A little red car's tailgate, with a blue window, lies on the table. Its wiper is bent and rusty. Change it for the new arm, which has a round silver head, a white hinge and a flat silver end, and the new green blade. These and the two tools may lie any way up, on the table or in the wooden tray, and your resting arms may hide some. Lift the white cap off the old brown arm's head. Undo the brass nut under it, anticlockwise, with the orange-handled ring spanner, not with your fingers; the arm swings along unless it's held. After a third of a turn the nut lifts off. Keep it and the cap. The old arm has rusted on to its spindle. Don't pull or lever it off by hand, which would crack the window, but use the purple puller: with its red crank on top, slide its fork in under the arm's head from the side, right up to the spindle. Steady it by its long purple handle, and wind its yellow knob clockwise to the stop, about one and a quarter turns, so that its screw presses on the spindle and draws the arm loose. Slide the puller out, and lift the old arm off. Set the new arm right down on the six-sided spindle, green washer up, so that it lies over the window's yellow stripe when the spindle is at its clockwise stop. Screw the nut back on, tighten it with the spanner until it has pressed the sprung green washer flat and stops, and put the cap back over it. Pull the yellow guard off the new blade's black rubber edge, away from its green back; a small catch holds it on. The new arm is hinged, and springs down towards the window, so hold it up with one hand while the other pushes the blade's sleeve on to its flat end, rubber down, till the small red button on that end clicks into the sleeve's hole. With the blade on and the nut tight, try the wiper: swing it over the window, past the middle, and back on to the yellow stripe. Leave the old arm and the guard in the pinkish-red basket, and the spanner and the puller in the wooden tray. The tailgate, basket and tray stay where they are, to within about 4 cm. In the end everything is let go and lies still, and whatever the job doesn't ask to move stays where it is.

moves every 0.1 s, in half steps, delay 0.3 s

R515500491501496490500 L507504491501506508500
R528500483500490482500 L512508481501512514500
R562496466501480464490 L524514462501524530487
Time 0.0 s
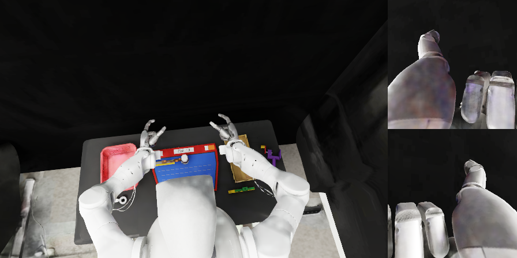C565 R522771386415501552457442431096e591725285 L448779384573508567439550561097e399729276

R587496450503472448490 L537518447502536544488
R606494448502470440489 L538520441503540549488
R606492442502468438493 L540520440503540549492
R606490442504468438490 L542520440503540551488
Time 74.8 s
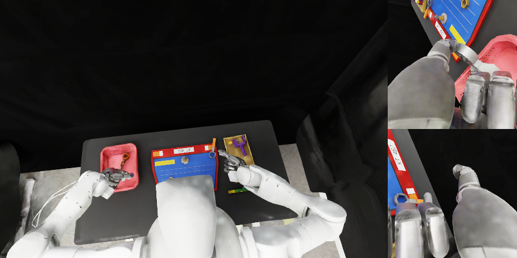C565 R527780343414508551489401495060e611719260 L413785318582557498445580526037e370699236

R460482482452520544500 L577480534482502480490
R460482482449518545500e491514505 L581478534484502478490
R459482484449518545500e491514505 L587478531486504479490
R459480488452518544500 L590478527486504479490e537484572
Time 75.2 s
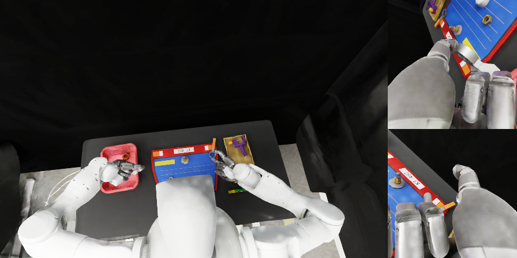C565 R519775339423502564524408531060e610722259 L428781327590543491458590513037e374698252

R457484486451514546500 L594474523486504479490e543480573
R457484486451512548500 L598468526490504479490
R455482488451514548500 L603470520490506477490
R455484488451512548500 L603470514490506475490
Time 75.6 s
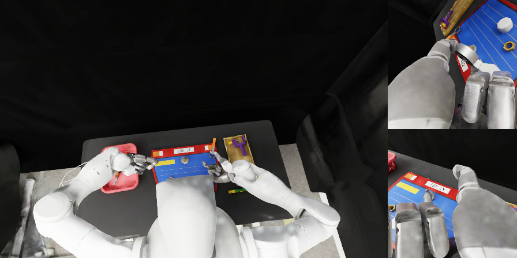C565 R511772336431503573553434553060e608725260 L444777332595528486472596504037e379697265

R455484490451510550500 L602472508492506475490e551492555
R453484491453510550500 L600474506492508477490e557488556
R455484492455510548500e475526506 L574478505496506483490
R455484492455508546500e475524506 L546488500497504490490
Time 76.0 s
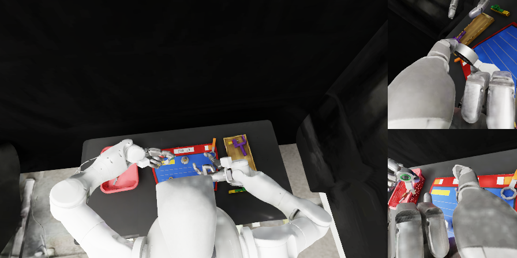C565 R500768334438508578577488563060e604732259 L469769337598507481492600496037e389698277

R468488497469506533500 L520496500
R480494496482504520500 L504500498e517476514
R490496499491502509500 Le515474511
L502494502
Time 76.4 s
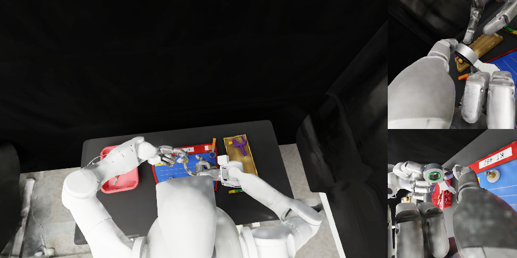C565 R491764332440512579577534554060e599738260 L482766338597496477503600493037e397697285

hold
hold
hold
hold
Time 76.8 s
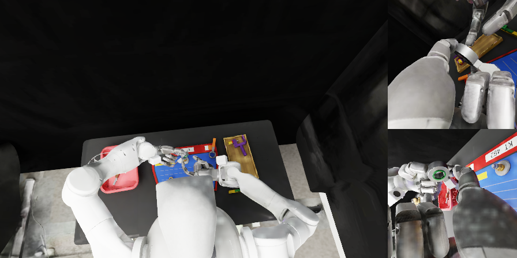C565 R489764332440513579575542550060e597740260 L482766338597496477503600493037e399694286

hold
hold
hold
R493502505
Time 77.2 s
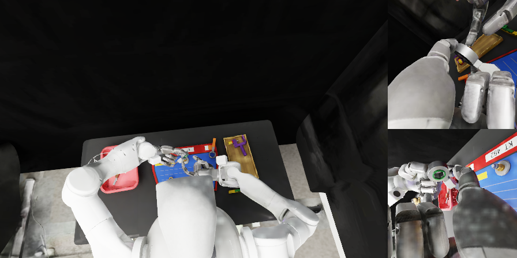C565 R489764332440513579575542550060e597740260 L482766338597496477503600493037e399694286

R487504513
R478504522498498500500
R469506529496498502500
R476502524
R487500515
R493500507500500500460
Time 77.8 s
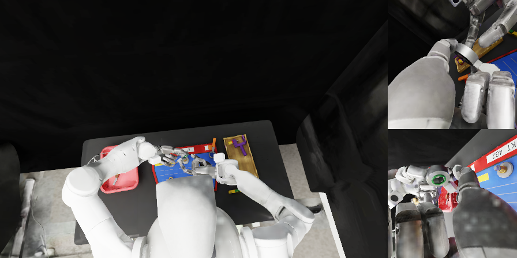C565 R486765336439514578575543550060e593742262 L482766338597496477503600493037e399694286

R498500502500500500460e505490511
R500500498500500500465e505490509
R500498500500500500465
R498498500500500500465
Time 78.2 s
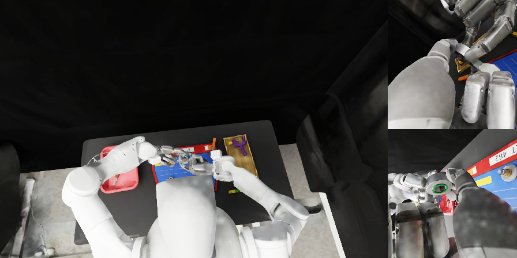C565 R483765339439515578575543550038e590744265 L482765338597495477503600493037e399694286

hold
hold
hold
L500502500500500500523
